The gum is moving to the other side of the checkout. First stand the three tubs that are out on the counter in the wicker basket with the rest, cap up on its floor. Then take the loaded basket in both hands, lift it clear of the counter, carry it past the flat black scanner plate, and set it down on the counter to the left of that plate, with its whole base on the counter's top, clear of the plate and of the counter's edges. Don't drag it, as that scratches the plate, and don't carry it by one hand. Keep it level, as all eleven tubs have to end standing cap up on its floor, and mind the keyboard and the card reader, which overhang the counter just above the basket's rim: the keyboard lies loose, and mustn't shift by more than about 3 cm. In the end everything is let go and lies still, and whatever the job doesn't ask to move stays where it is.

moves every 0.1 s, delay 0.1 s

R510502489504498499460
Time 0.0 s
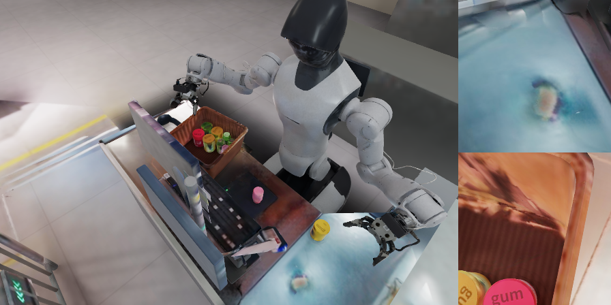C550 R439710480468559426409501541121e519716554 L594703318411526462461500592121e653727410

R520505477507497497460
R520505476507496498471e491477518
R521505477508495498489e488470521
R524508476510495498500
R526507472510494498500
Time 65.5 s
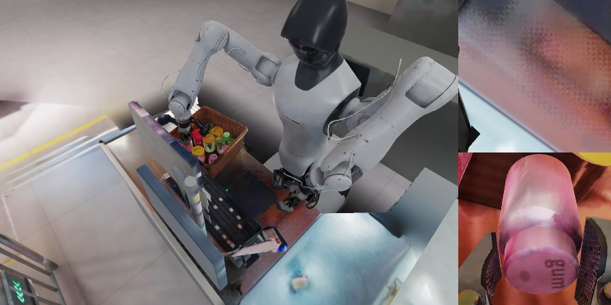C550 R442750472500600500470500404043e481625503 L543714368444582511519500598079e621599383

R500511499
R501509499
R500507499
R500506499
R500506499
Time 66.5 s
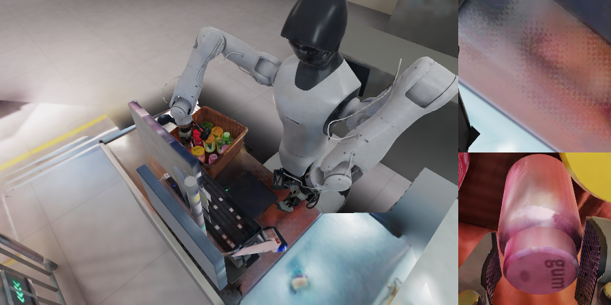C550 R442757473501600500470501404043e478629501 L543714368444582511519500598079e621599383

hold
hold
R499500499499500500514 L500500500500500500481
R499500499499500500513 L500500500500500500481
R500500500500500500511 L500500500500500500488
hold
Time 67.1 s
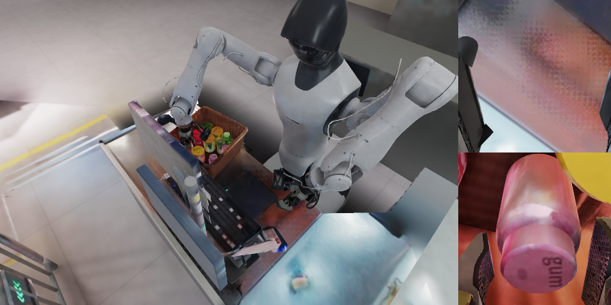C550 R442757472501600500470500405053e478629502 L543714368444582511519500598061e621599383

hold
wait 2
R500484500 L493501512503496498500
R500469500 L486502525506492496500
R498469499 L486503527506494496500
R498469499 L487504526506494496500
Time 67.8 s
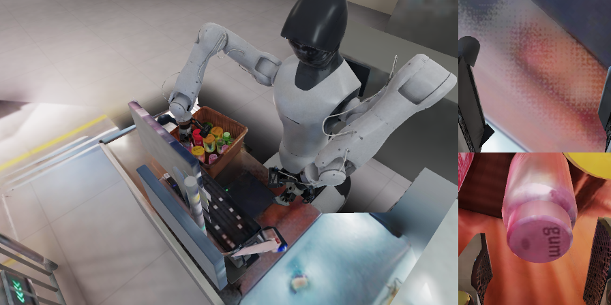C550 R442749472501600500470500405054e482624503 L539715375446584511510493599061e617598385

R499466501 L486504527506492495500
R498461500 L484504531506492495500e488502500
R498474500e510488510 L490502521504496497500e495503496
R498487499499505500500e504495509 L489502523505496497500
R501493499498511499500 L485503527506491495500
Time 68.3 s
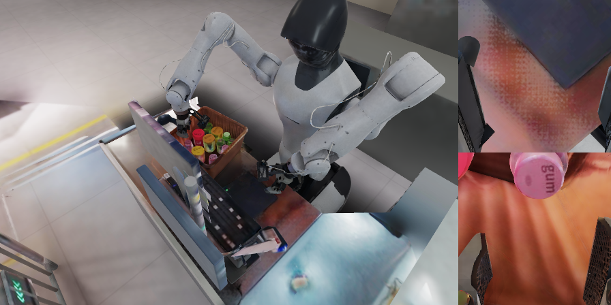C550 R442736472501600500469500405054e487617507 L534716385451586512497485599061e612598387

R500493499498512500500 L482503531506492495500
R499494500499513500500 L482503531506492496500
R500495501499515499500 L482503531506491496500e483506498
R499495502499512499500 L486502526505494496500e487506496
R499494502499513499500e507493491 L484502527506493496500
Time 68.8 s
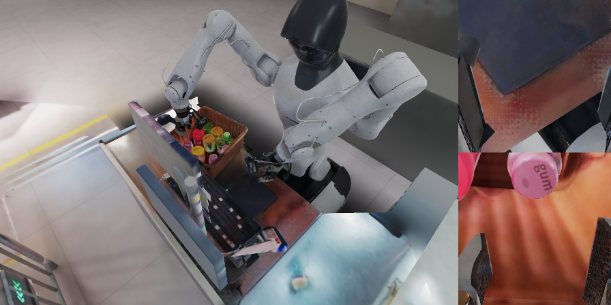C550 R442733472502600496448498415054e488616508 L526718400457589513479476595061e603600389

R499493501499516499500e508492488 L482503529506491495500
R497495502500511500500 L487502523504495497500
R498494503500512499500 L487502522504494497500
R499493502499517499500 L484502526505491496500
R498491502499519499500 L482502531505492496500
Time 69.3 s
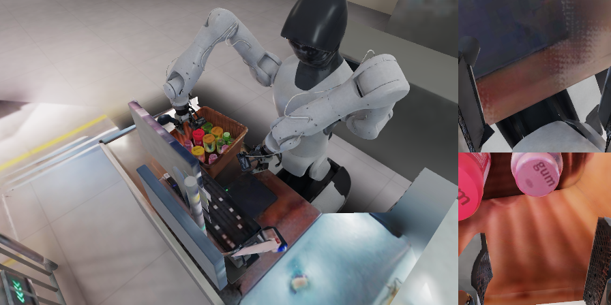C550 R442730472504600493428498431054e491613505 L520719412462591515463470588061e596602390

R499491503499518498500e509493486 L483503529505492495500
R498491503499518498500e509493484 L484502526504492496500
R498492504500519498500 L485502524504493497500e483510502
R498493505500519498500 L486502522504493497500e484510501
R498493505500519497500 L486502522504493496500
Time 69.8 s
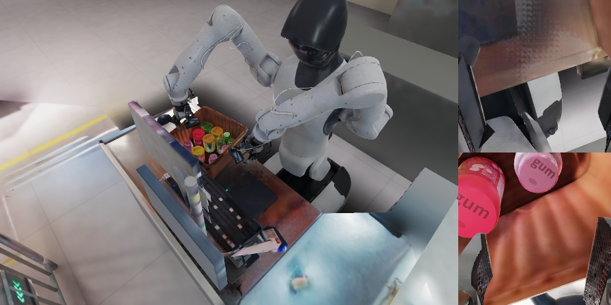C550 R442726472505599488408499460054e495610500 L513720425467593516448468579061e586606394

R499494506500519497500 L487501520503494497500
R498494507500518497500 L488501519503494498500
R499495509500518497500e503498496 L489502516502495498500
R498496510500519497500e502499499 L490502515502496498500
R499496509500519496500 L490501514502495498500e489510499
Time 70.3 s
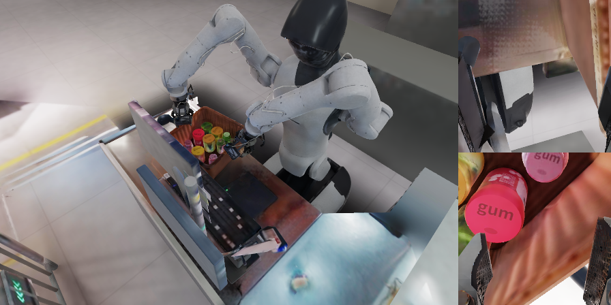C550 R442723474506599484400505493054e498609495 L508721435471594518438467571061e580609397

R498497511500519496500 L490501514502495497500e489511497
R497498514500518496500e498500506 L491502515503495498500
R498499517500518496500e496500515 L491503513502495498500
R497499515498519496500 L493504511501496498500
R497500517499519496500 L492505510502497499500e490512495
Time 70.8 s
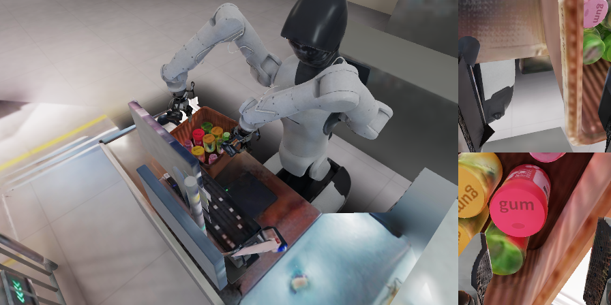C550 R441721479507598480405513527054e498609497 L504723441474595518430468564061e575614398

R498502523500519495500e494501523 L494506509502496498500e490515492
R498503525501518495500e493502533 L494506509502496498500
R498501512498512497500 L495503506
R498503509498506498500 L497502503
R497505512500504499500e495504523 L497501502501498500500e496509491
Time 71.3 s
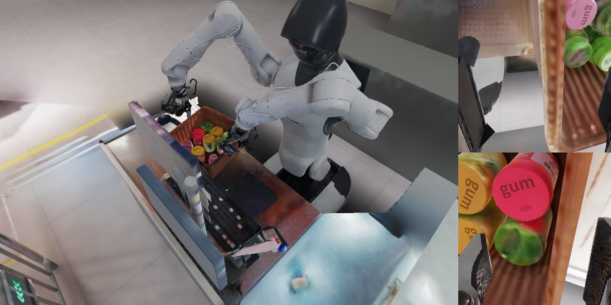C550 R441722488508597477417519552054e496609506 L502725445475595519426469560061e571618397

R498507513500504499500e495505527 L497502503e496511490
R499505506498503499500 L497501503
R499504505499503499500 L497500502500499500500
R499503506 L497500500
R499503506500502500500e498504517 L498501501e498507494
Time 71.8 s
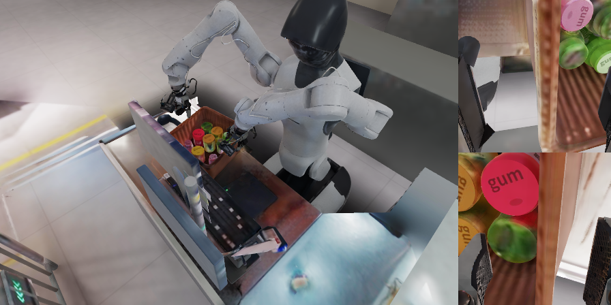C550 R440724492508597476420521556054e494611512 L501726446476595519425469558061e570621395

R499503506500502499500e498504519 L498501501e498508492
R499502502 L498500502501499500500
R499502503499502500500 L497500501
R500501502 L497500499
R500501502e500502508
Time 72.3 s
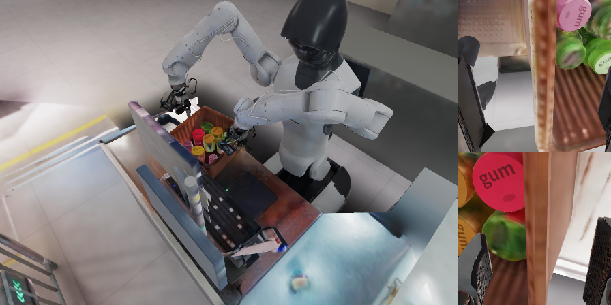C550 R440725495508597476422521558054e493612517 L501726447476595519424469558061e569623394

Re499502507
hold
hold
hold
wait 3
R501511498500500500496 L497511502500500500489
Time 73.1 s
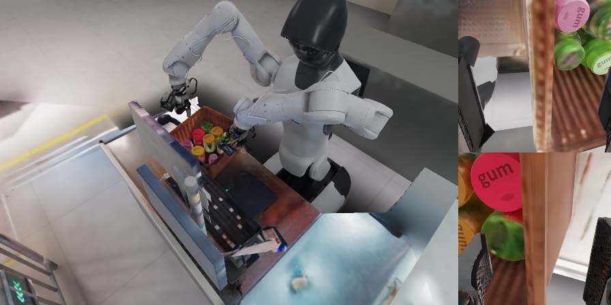C550 R440726495508597476422521559054e493613519 L500726447476595519424469558061e568623394

R502520496 L495520504500500500489
R505521496 L497520504500500499493
R504518497 L497516503e492518496
R503515497 L496513503e493518493
R503514497 L498511505
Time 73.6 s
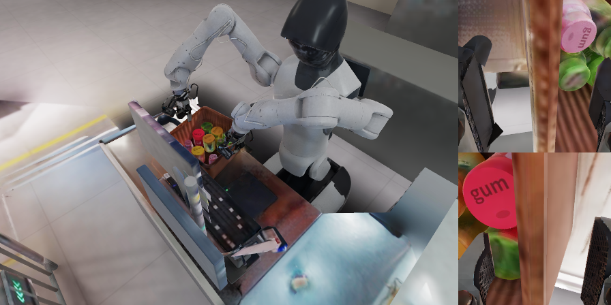C550 R440733494508597476422521559051e490616519 L498734448476595518424470558050e565629395

R502511497 L498509504
R502509498e496506504 L498508503
R501507499e496505505 L498506502e497511494
R501506498 L499505502e498512492
R501506498 L499505503
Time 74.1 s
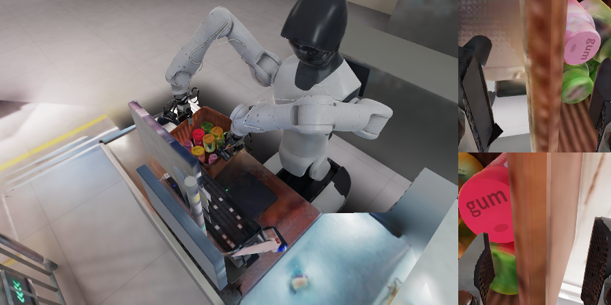C550 R441738493508597476422521559051e488618519 L497738449476595518424470558050e563634393

R501507499 L499505502
R501506499 L499504502
R501504500 L500503502
Le500505497
Le500504496
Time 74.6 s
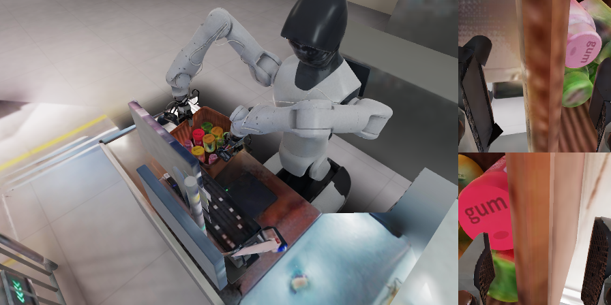C550 R441740492508597476422521559051e487619519 L497740449476595518424470558050e562637393

hold
hold
hold
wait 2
R500500500500501500460 L499500500500500500460
R500500500500501500460 L500500500500500500460
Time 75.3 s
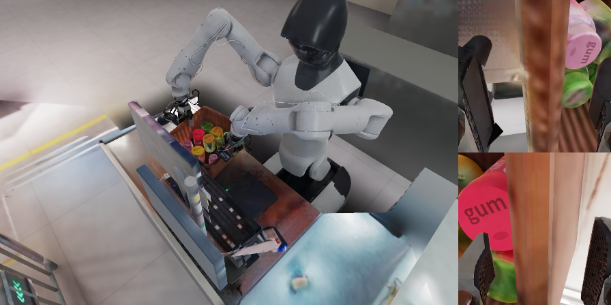C550 R441740492508597476422521559045e487619519 L497740449476595519424470558044e562638392

R500500500500500500461 L500500500500501500462
R500499500500500500480 L500500501501501500482
R500500500500500500487 L501500501501500500489
R500500500500500500487 L501500501500500500489
R500499500500500500487 L501500501500500500489
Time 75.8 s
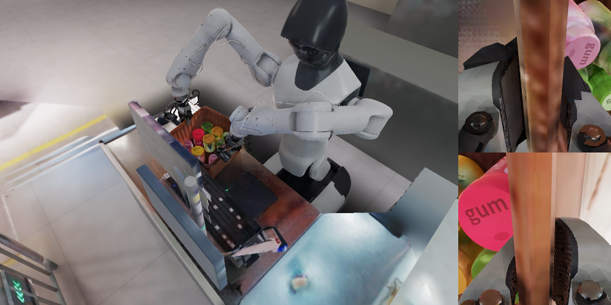C550 R441740492508597476422521559014e487619519 L497740449476595519424469558012e562638392

R500496500 L501496501
R500492500 L501492501
R502489503 L503489504
R502487504 L504489506
R502486504 L504488506
R502485503 L503487505
